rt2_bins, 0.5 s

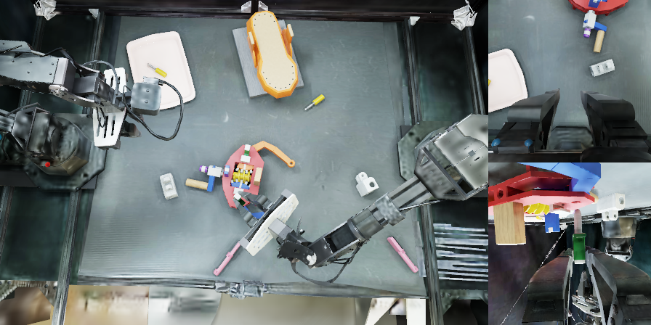R -123 30 100, 57 67 -48, -76 65 1, 11. L 3 241 199, 0 -32 -95, -100 0 0, 24. Camera -284 22 937, 28 0 -96, 2 -100 1

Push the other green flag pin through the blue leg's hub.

0 128 128 119 128 128 128 255 128 128 128 128 128 128 166
